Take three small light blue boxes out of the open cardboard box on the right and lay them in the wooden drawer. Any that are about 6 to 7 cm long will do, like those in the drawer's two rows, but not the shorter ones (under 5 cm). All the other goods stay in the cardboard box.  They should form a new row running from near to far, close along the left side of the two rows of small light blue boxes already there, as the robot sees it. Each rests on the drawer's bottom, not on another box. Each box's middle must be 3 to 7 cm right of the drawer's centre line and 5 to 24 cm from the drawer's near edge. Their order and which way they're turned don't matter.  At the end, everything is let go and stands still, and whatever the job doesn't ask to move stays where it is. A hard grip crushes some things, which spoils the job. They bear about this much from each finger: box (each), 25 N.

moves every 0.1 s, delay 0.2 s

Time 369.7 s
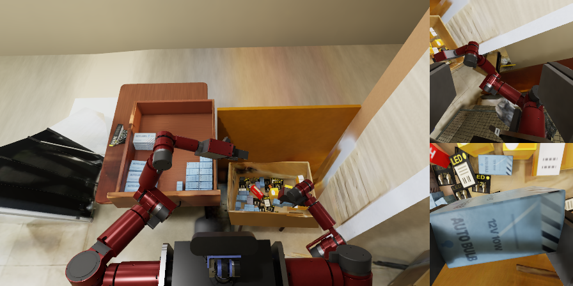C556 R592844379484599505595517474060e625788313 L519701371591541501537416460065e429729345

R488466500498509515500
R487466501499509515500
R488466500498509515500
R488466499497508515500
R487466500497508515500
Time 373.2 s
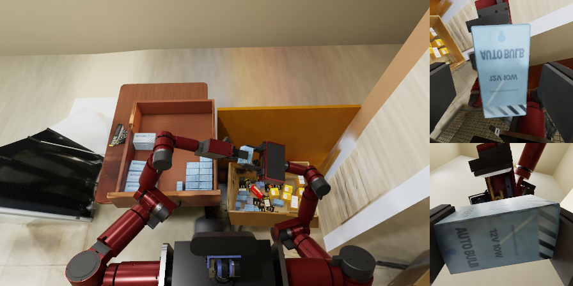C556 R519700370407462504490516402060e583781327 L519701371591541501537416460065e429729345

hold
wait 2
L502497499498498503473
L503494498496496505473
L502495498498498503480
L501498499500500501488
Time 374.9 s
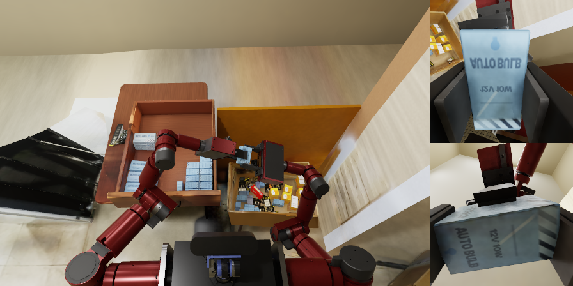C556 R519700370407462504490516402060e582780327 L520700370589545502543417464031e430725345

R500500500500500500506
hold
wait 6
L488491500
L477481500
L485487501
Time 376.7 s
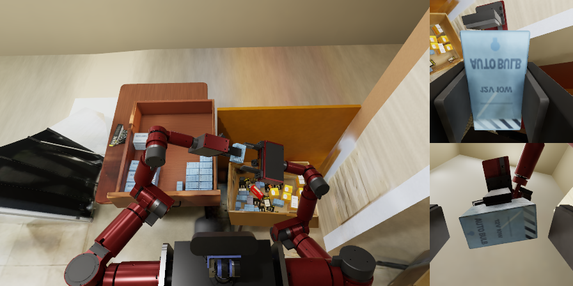C556 R519700370407463504489516402078e583780327 L514695370589545502543417464031e428722345

R486538523504507488500e506503499
R484551529505509485500e508504497
R484564533507509481500e511505497
R486577535508509477500e512505497
R492589535509509474500e513506496
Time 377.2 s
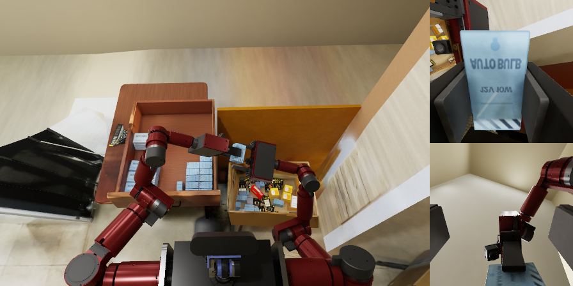C556 R512720382403482514482528406078e586782326 L514695370589545502543417464031e428722345

R499600532511507470500e514506495
R508609528511504467500e515506495
R519614523511501465500e515506494
R531617517511498463500e515506493
R543617509511495462500e516506493
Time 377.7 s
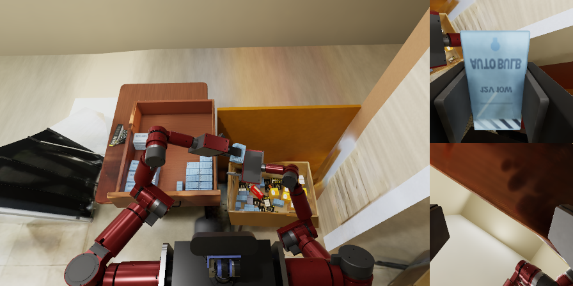C556 R511773399409532527495556417078e593784324 L514695370589545502543417464031e428722345

R554613502509491462500e516506492
R564608496507488461500e515505493
R570596491506486463500e514505492
R574585486504484465500e513505492
R575573483501484467500e512504493
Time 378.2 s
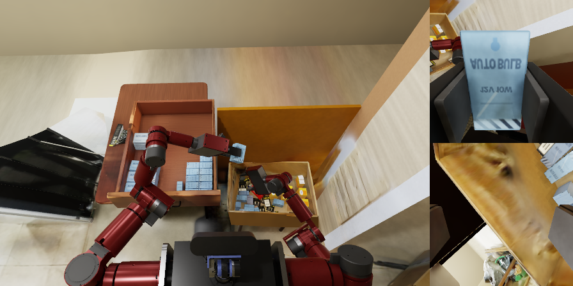C556 R543838402452583527557554437078e601787321 L514695370589545502543417464031e428722345

R573560482499484470500e511503494
R569548481498485473500e510503494
R561536483498486477500e509503494
R548526486497488482500e507502496
R536518489497492487500e505501497
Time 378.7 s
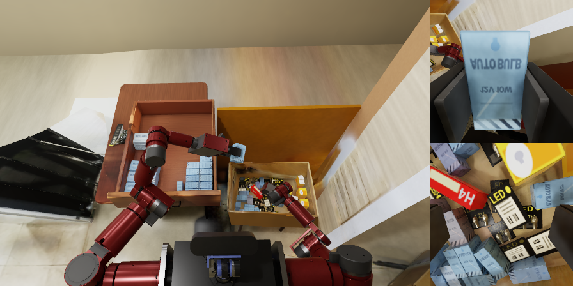C556 R577866395492598521590516459078e606789318 L514695370589545502543417464031e428722345

R520509493498496493500e503501498
R507503497e501501498
R502501500
hold
hold
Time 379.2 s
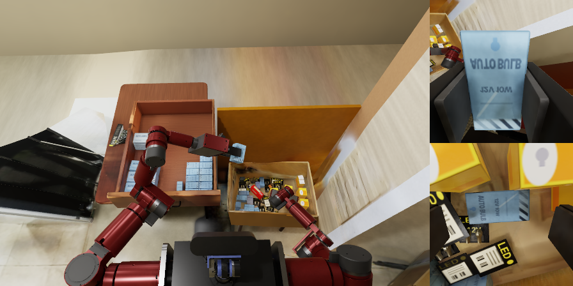C556 R590873391506598517595500468078e608789317 L514695370589545502543417464031e427722346

hold
L496513507500498504500e496503502
L482547525499494514500e486509506
L460587544497489526500e472517511
L434617552495485535500e462523513
L410629548493483540500e456527511
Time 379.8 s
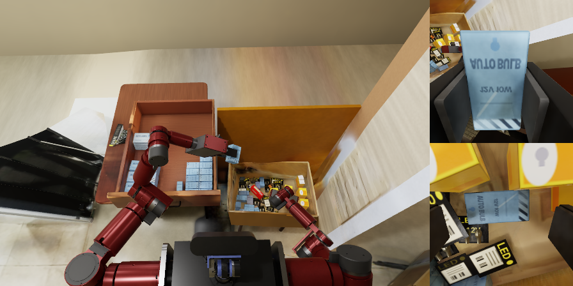C556 R590873391506598517595500468078e608789317 L505715379577563508562428470031e421726347

L394627536491484542500e455527507
L392609520490486539500e460523504
L408580507491489531500e468518501
L442546501494494519500e480511500
L478517500498498507500e493504500
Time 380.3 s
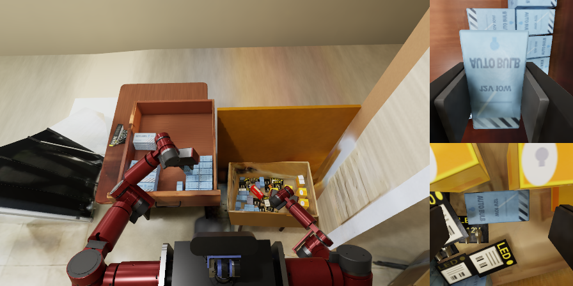C556 R590873391506598517595500468078e608789317 L458771394519598508598481498031e403736351

L496504500
hold
hold
hold
hold
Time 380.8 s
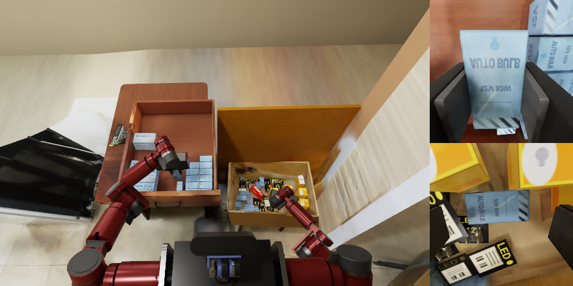C556 R590873391506598517595500468078e608789317 L448779394507600505600493502031e399739350

L502505499500500502500
L504511499501500503500
L506513498501500503500
L506513498501500503500e513514496
L503508499e512513496
L505509497
L504512497
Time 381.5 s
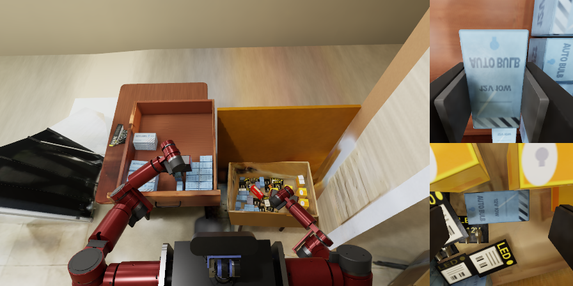C556 R590873391506598517595500468078e608789317 L449785394502600507600498503031e402743350

L502509497
L501506499
L501506499e506508497
L500504499e506508497
L502502499
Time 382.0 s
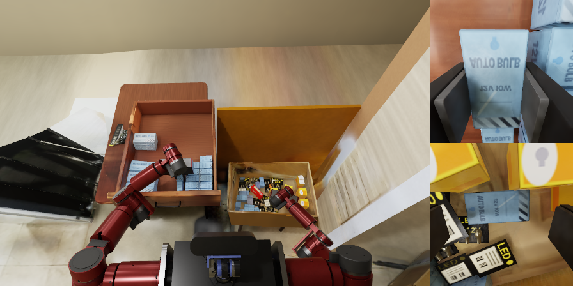C556 R590873391506598517595500468078e608789317 L451789393502600507600498503031e403747349

L500501500500500500508
L499500500500500500508
L499496500
L500493500
L500486500
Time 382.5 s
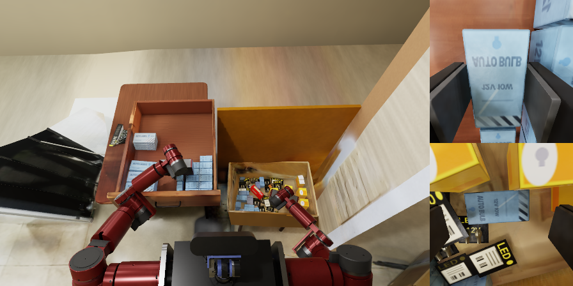C556 R590873391506598517595500468078e608789317 L451789392502600507600498503039e404747348

L499480500
L503464500500501499525
L506451499500501498525
L517450496501504493510e516478501
L526454493501506488500e517485499
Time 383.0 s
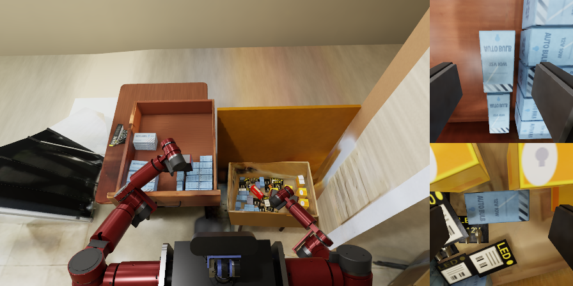C556 R590873391506598517595500468078e608789317 L451777392503600506600497502060e406742350

L534460489500507485500
L535464489501508484500
L535464489502508483500
L534465488502507484500
L535464488502508484500e518495496
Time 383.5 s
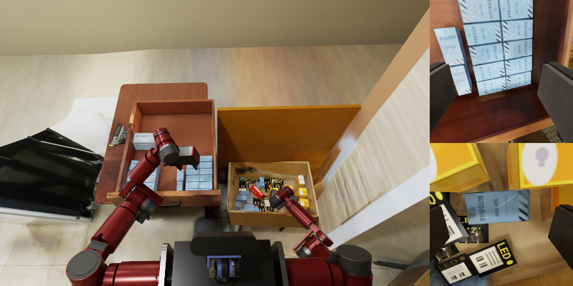C556 R590873391506598517595500468078e608789317 L468753387531595506595470488064e414733349

L535464488502508484500e519496495
L536465487503507484500
L536465487503507484500
L535465487503507484500
L534465488504507484500
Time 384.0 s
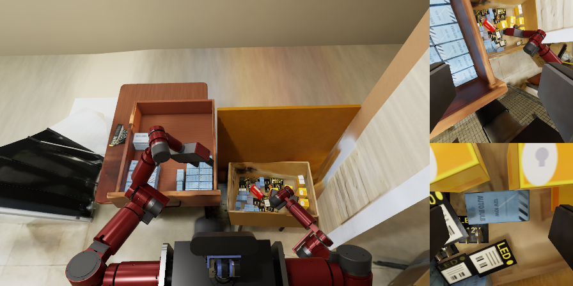C556 R590873391506598517595500468078e608789317 L488734381559581504579444474065e421731348

L534465488504506484500
L533465487504506484500
L533466487505506484500
L534466488505505484500e505500498
L534466487505505484500e503499499
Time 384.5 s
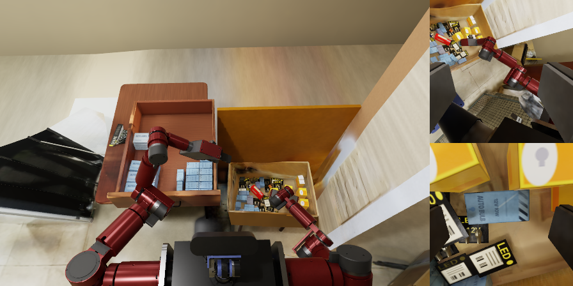C556 R590873391506598517595500468078e608789317 L505716375579561502557427462065e427729346

L532467489505504485500
L518482493503503492500
L505496497
hold
hold
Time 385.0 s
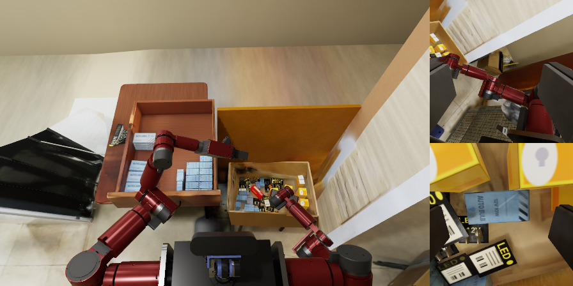C556 R590873391506598517595500468078e608789317 L519702371591541500536420452065e431729344

hold
R500506501501499500495
R500512502501498500495
R501514501
R500507501
R500507501
R500512502
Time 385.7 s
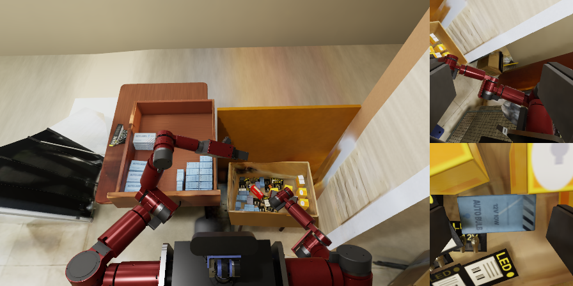C556 R590877392506598518595500470075e606789317 L519701371591541500536420452065e431729344

R500512502
R501511502
R501511502
R500506501500499500495
R499501500500499500495
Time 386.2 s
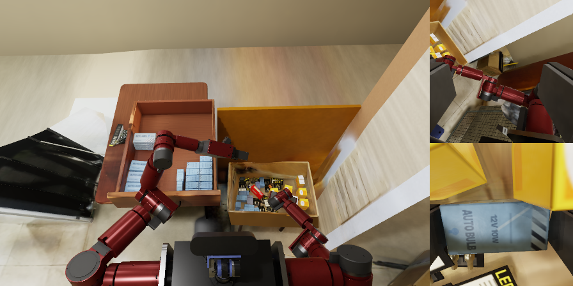C556 R591884393506598518595500470075e603788319 L519701371591541500536420452065e431729344

R500500500500500500495
R500500500500500500495
R500500500500500500495
R500500500500500500495
R500500500500500500495
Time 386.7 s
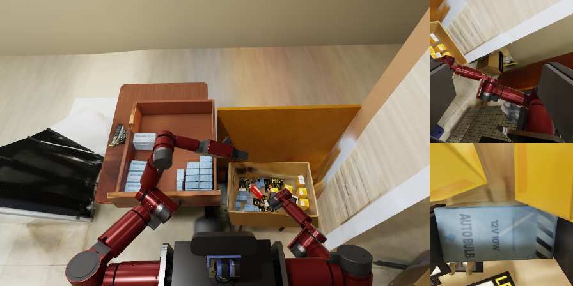C556 R591884393506598518596500471067e601787320 L519701371591541500536420452065e431729344

R500500500500500500495
R500500500500500500495
hold
hold
hold
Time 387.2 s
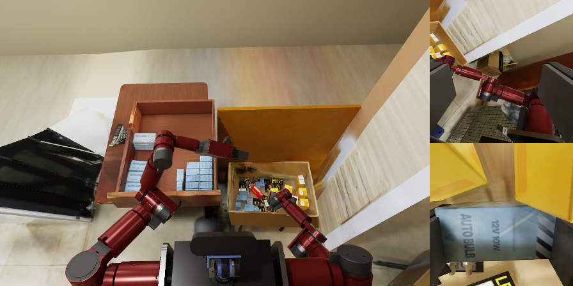C556 R591884393506598518596500471059e601787320 L519701371591541500536420452065e431729344

hold
R500500500500500500495
R500500500500500500495
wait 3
R499477496
R497453491
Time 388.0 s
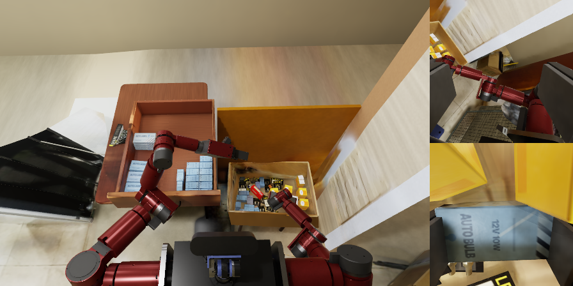C556 R591884393506598518596500471056e604788319 L519701371591541500536420452065e431729344

R499447490
R498447491500501501500
R494447493502503506500
R491448495504505510500
R491456495504507513500
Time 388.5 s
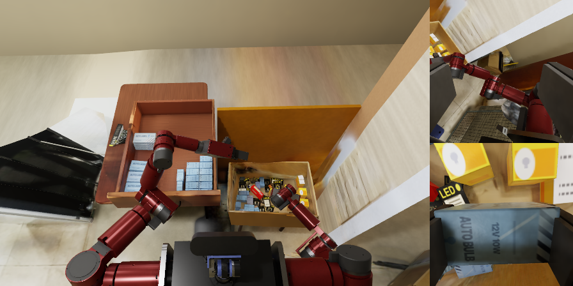C556 R588859389504598518595502470056e613790314 L519701371591541500536420452065e431729344

R489463498504508516500
R489466498503508517500
R489465497503508517500
R489465497503508516500
R488465498502508516500
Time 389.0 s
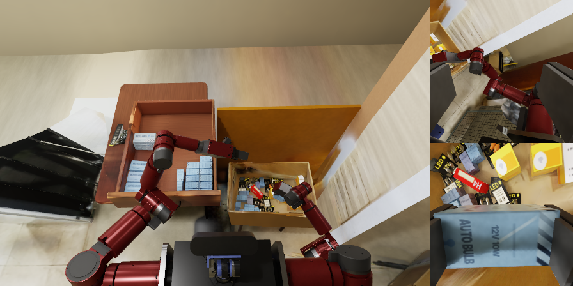C556 R582835386477594526584533457056e619792309 L519701371591541500536420452065e431729344

R489466497501507517500
R488465497501507517500
R488464498500507517500
R488465498500506518500
R489465498499506518500
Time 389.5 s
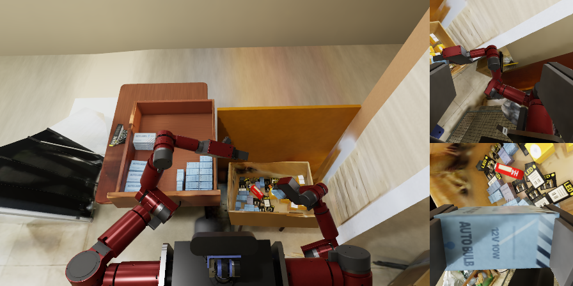C556 R575816384452582531563557446056e619794306 L519701371591541500536420452065e431729344

R488464497498506517500
R488464498498505517500
R488464498498504518500
R489464498498504518500
R489464498497504518500
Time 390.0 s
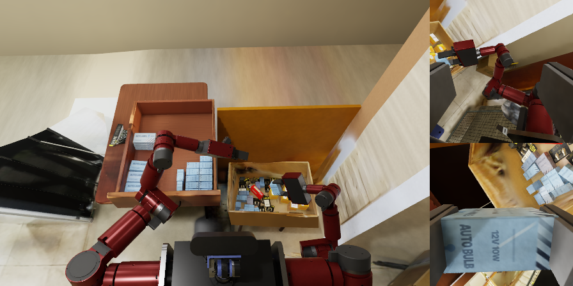C556 R569798383433566534538570439056e616795307 L519701371591541500536420452065e431729344

R487462497496504518500
R485462496496503517500
R483459495496502517500
R481457495496501518500
R479456495496501518500
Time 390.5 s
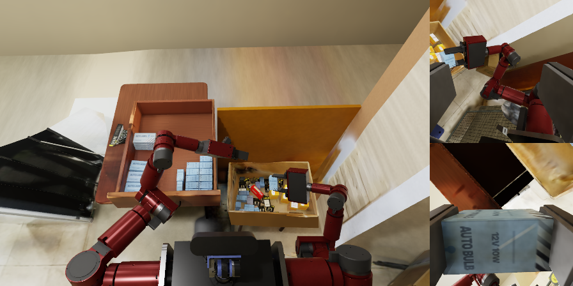C556 R562778380416543535509572432056e611795309 L519701371591541500536420452065e431729344

R479455494495501517500
R478454493495499517500
R478453493495499518500
R478454493495499518500
R478455493495498518500
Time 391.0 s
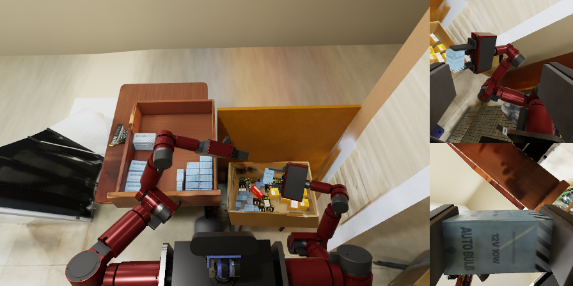C556 R551753377407516533485563424056e602793314 L519701371591541500536420452065e431729344

R478455493495497517500
R478454492495496517500
R478454492495495517500
R478454493494495517500
R473454493495495515500
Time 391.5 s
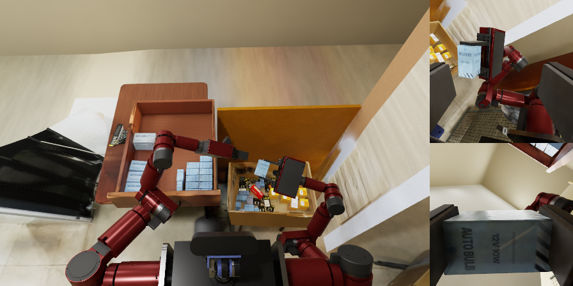C556 R538726373405485527469545416056e588790317 L519701371591541500536420452065e431729344

R468455493496495512500
R462460496498497507500e482486508
R458464497500499503500e487485511
R475482497
R493494498
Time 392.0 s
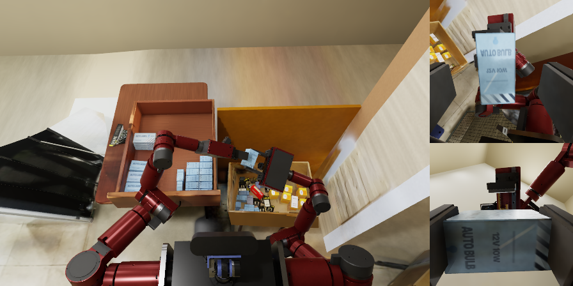C556 R523705371408469524466532412056e577784320 L519701371591541500536420452065e431729344

hold
hold
hold
hold
L501498498500498503473
L502495497500496505473
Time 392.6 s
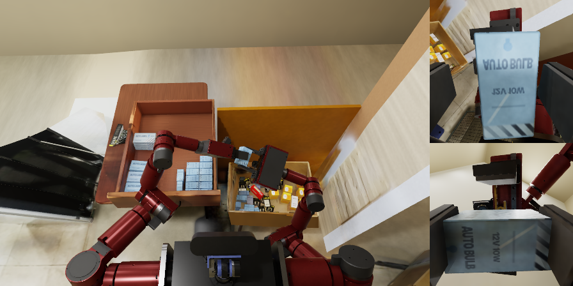C556 R519702370408469523467533412056e575782321 L519701371591541500536420452065e431729344

L502496498500498503479
L501498499500500501487e495495503
L500500500500500500495e495498503
hold
hold
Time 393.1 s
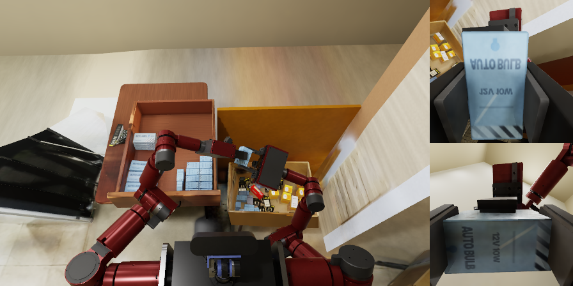C556 R519702370408469523467533412056e575782321 L520700370589545503541421454031e431725344

hold
L500500500500500500507
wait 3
R500500500500500500522
R500500500500500500522
R500500500500500500508
hold
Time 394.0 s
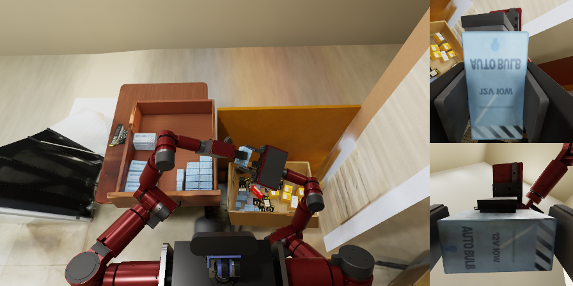C556 R519702370408469523467533412074e575782321 L520700370589545503541421454031e430725345

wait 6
L488490500
L477481499
L485487501
L496496501
hold
